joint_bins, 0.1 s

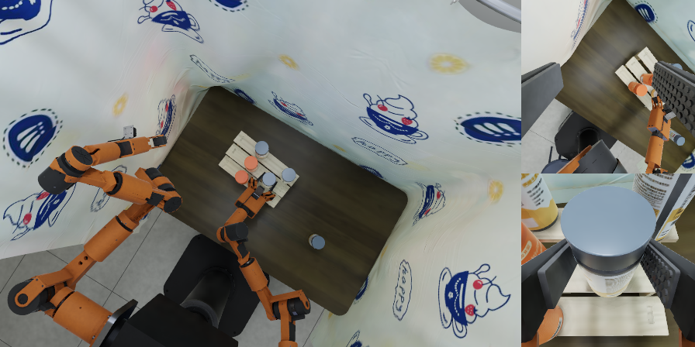R joints 140 -111 -143 -58 -15 81 64, 570 37 157, 76 -9 -64, -13 -99 -1, 50. L joints 2 104 62 102 74 -146 -153, 460 371 533, 31 2 -95, 63 -76 18, 73. Camera 457 7 1520, 9 5 -100, 51 -86 0

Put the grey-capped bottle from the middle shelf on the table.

127 127 127 126 127 130 128 134 128 128 128 128 128 128 128 255
